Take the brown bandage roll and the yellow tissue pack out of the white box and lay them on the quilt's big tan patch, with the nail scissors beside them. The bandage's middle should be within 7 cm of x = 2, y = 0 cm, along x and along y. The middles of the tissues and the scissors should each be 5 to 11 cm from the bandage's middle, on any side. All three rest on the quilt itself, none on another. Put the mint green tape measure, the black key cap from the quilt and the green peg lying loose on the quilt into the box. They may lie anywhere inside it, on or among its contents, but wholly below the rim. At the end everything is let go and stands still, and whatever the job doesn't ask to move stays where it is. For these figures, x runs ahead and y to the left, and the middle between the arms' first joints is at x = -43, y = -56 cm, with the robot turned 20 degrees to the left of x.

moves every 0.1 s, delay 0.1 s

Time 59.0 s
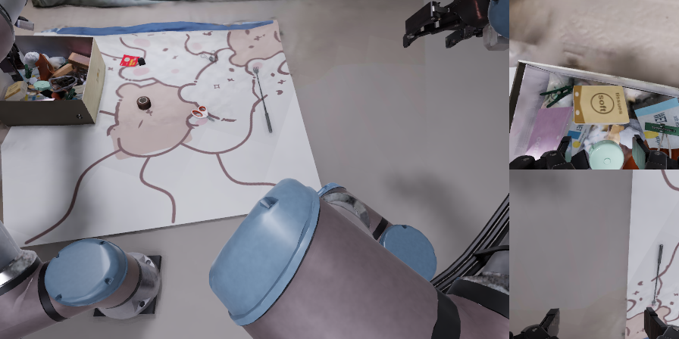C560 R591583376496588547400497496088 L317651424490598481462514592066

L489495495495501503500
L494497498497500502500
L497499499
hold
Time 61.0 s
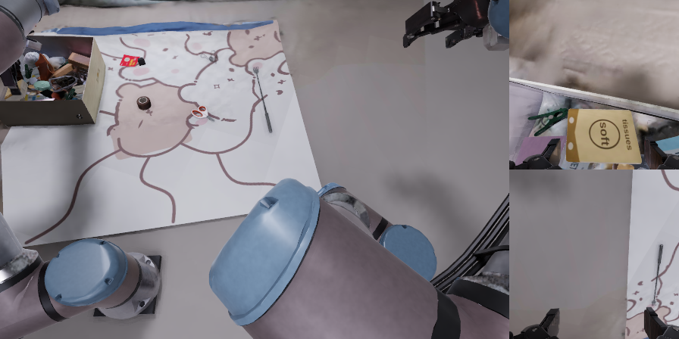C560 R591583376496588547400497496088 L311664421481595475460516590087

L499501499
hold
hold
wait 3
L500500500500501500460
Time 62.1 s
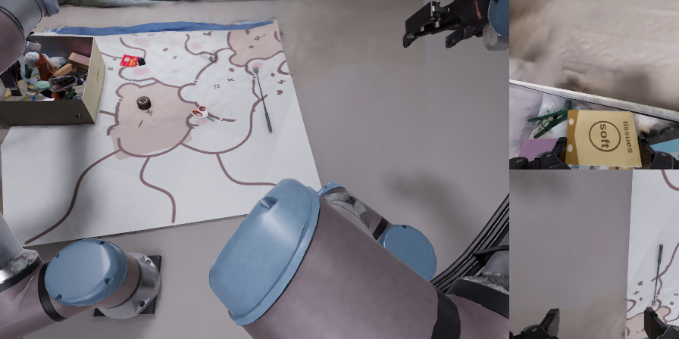C560 R591583376496588547400497496088 L311664420481595475461516590069

L501500500500500500460
L503489503500500500460
L505478505500500500460
L517465506501502501490
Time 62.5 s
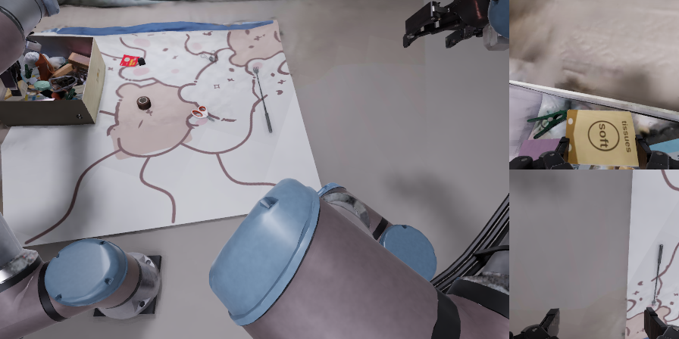C560 R591583376496588547400497496088 L311664420481595474461517590069

L528455507502504502490
L549448503503509504490
L567445499503513505490
L584447494504517506490
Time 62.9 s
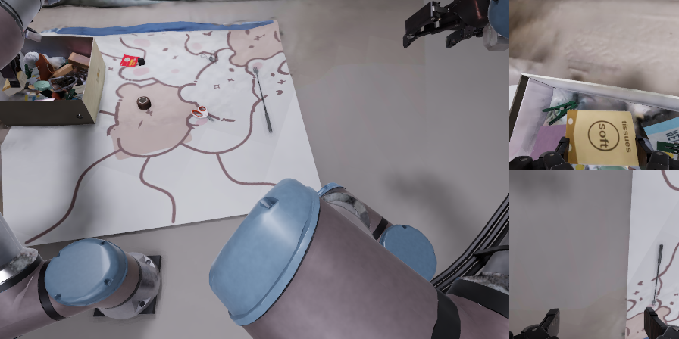C560 R591583376496588547400497496088 L319653421478595476465515592069

L595449491504521507490
L602455488505524508490
L606460486505526509490
L609468485506528510490
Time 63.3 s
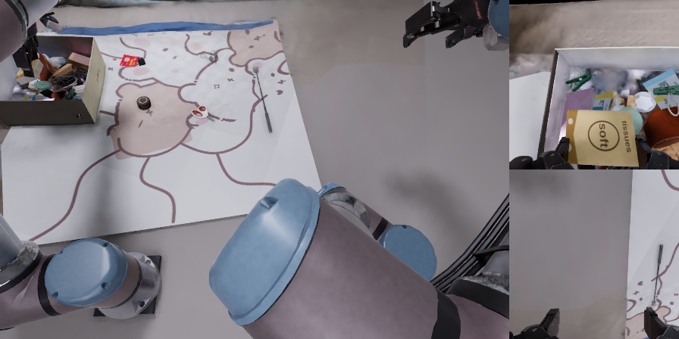C560 R591583376496588547400497496088 L342641420469594484481510598069

L611474484506529510490
L612484483507530510490
L613492482507531510490
L612506482507531510490
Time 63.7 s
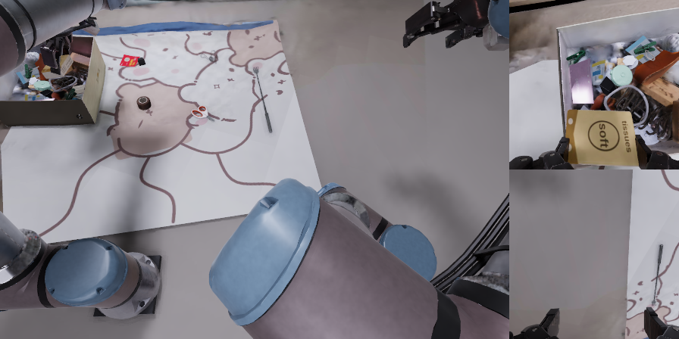C560 R591583376496588547400497496088 L369635416459591498505504600069

L611517482506530511490
L604535483506529510490
L598549484506529510490
L583568486506527509490
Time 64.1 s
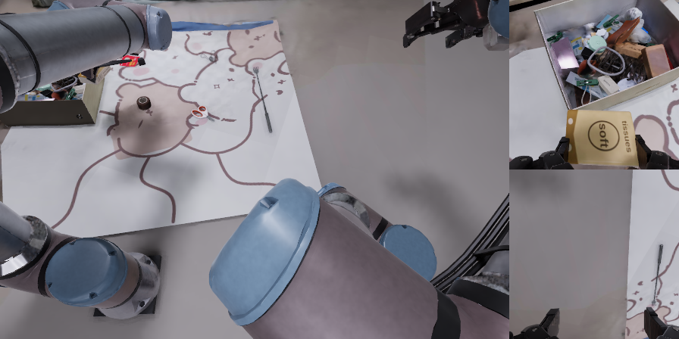C560 R591583376496588547400497496088 L395641412452587514529501596069

L571582488505526509490
L553592491505523508490
L538598493504520507490
L524588495503515505490
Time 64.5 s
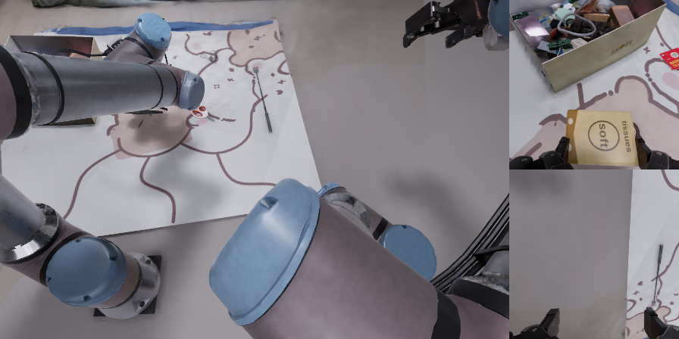C560 R591583376496588547400497496088 L411661410451582528549500587069

L514577496502511504490
L507558497501507502490
L503544498501504501490
L502528499
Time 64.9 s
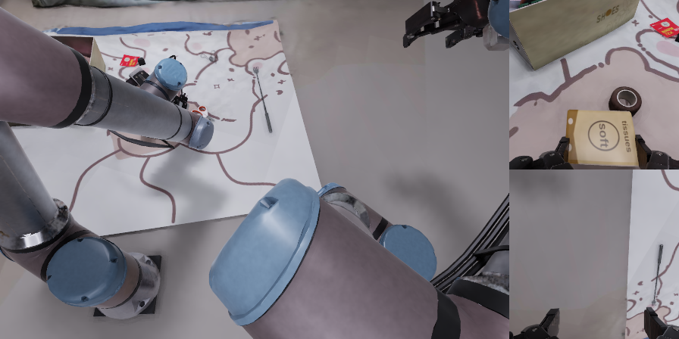C560 R591583376496588547400497496088 L415678409451580533556500583069

L501517499
L501509500
L501505500
L500503500
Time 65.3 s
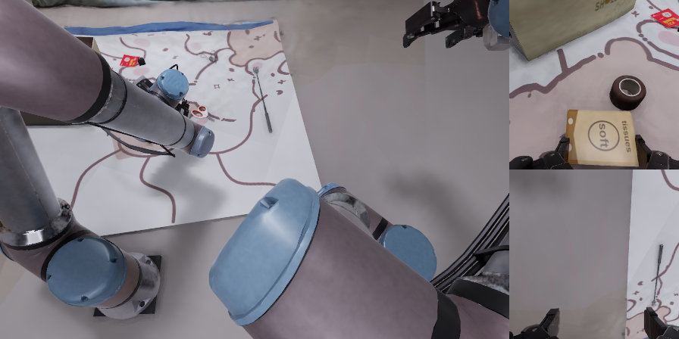C560 R591583376496588547400497496088 L415682409451580534557500582069

hold
hold
hold
hold
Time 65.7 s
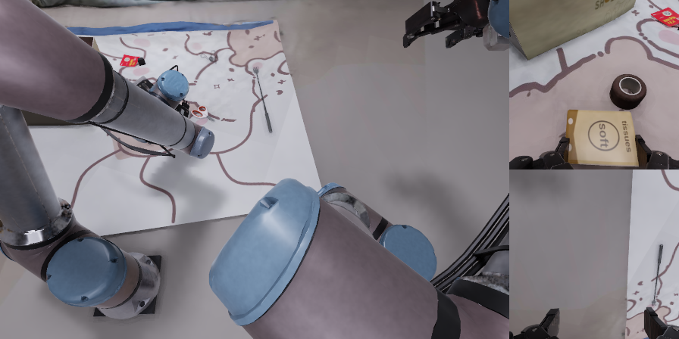C560 R591583376496588547400497496088 L415682409451580534557500582069

hold
hold
L500499500500500500519
L500499500500500501519
L500487500500500500519
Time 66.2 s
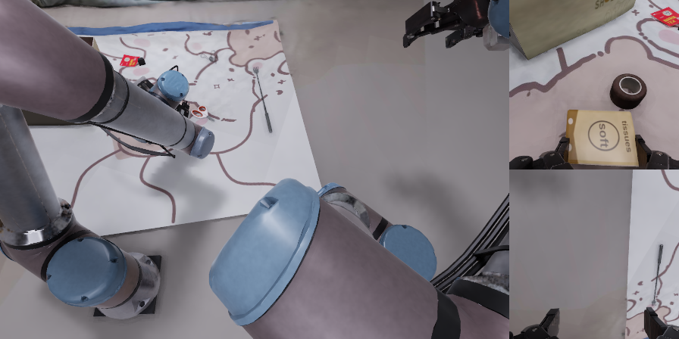C560 R591583376496588547400497496088 L415683409451580534557500582069

L501476500500500500519
L506467502499500498515
L511462504497500495500
L530464509493500489500
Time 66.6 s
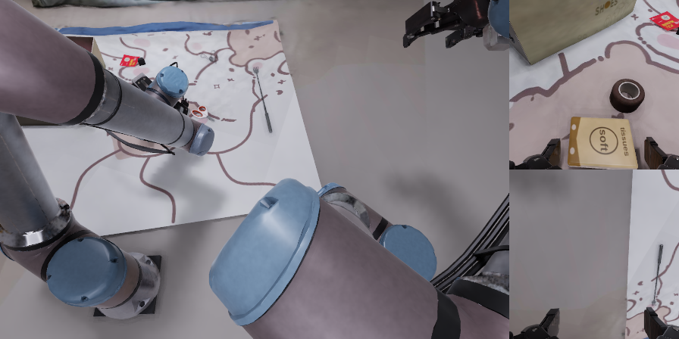C560 R591583376496588547400497496088 L415677409451581533557500582087

L547467513488499483500
L568474519482499474500
L585480523477499467500
L593487525476499464500
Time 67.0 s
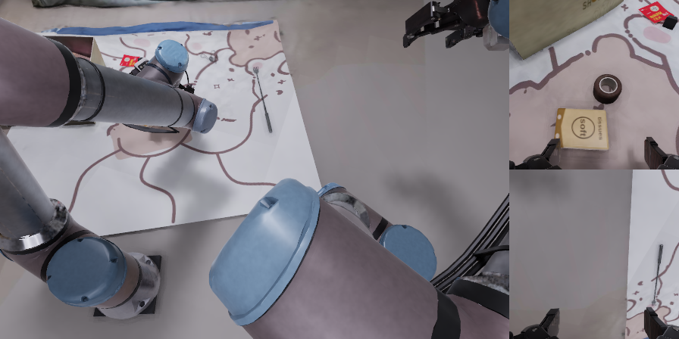C560 R591583376496588547400497496088 L428671413465591524557500582087

L596492525475499464500
L584496522480499470500
L572498519484499476500
L549499514490500484500
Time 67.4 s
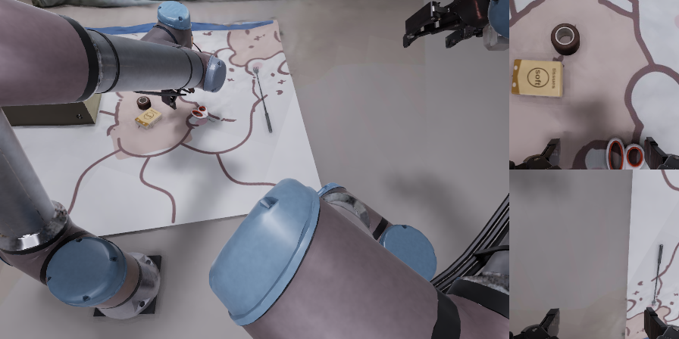C560 R591583376496588547400497496088 L449669419492600505556500583087

L531499509494500491500
L517499505497500495500
L508499503
L504500502
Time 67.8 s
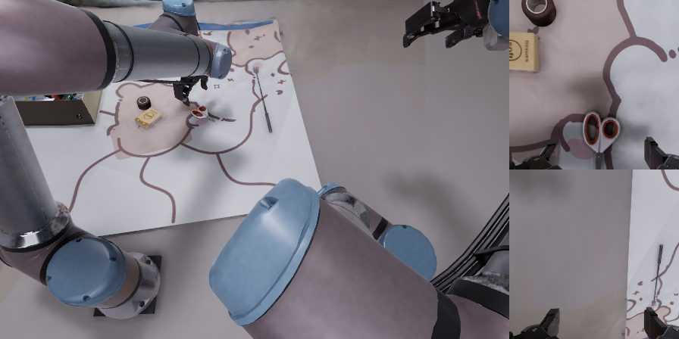C560 R591583376496588547400497496088 L457669421499600500556500583087

L502500501
hold
hold
hold
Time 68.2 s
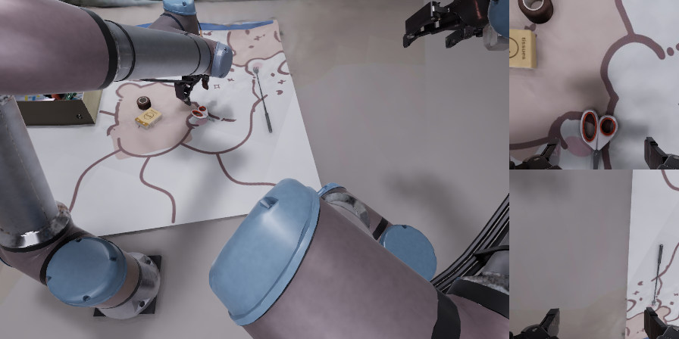C560 R591583376496588547400497496088 L457669421500600500556500583087

hold
L498514500500499500491
L498529500500499500491
L498543500500499500491
L498554499
L499549499
